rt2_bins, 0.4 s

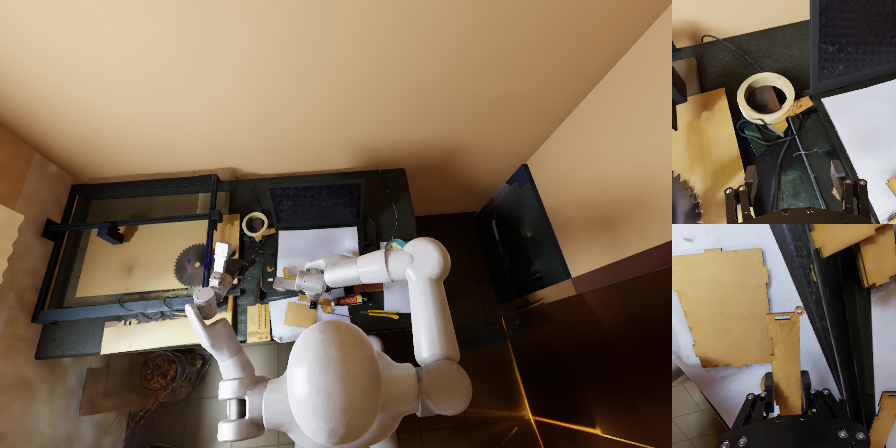R 296 68 58, -3 1 -100, 96 -26 -3, 24. L 460 323 148, 78 -24 -58, -27 -96 4, 71. Camera 63 2 1268, 41 -2 -91, -7 -100 -1

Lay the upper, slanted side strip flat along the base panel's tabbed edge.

0 131 144 118 128 128 128 187 128 128 128 128 128 128 0
